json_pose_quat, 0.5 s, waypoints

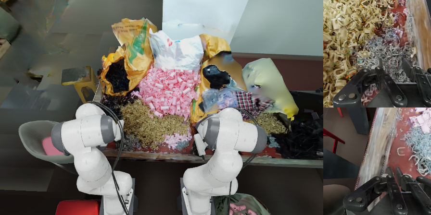R 254 -248 17, -8 50 -86, 99 17 0, 12. L 319 221 41, -4 -57 -82, -100 8 0, 44. Camera -143 2 1241, 54 -2 -84, -1 -100 2
{"right": {"position": [0.254, -0.248, 0.017], "rotation": [0.198, -0.621, -0.739, -0.170], "gripper": 0.012}, "left": {"position": [0.319, 0.221, 0.041], "rotation": [0.220, 0.646, -0.701, 0.205], "gripper": 0.044}}

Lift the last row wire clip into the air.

{"right": {"position": [0.257, -0.249, 0.014], "rotation": [0.199, -0.620, -0.740, -0.169]}, "left": {"position": [0.317, 0.221, 0.048], "rotation": [0.221, 0.645, -0.703, 0.203], "gripper": 0.043}}
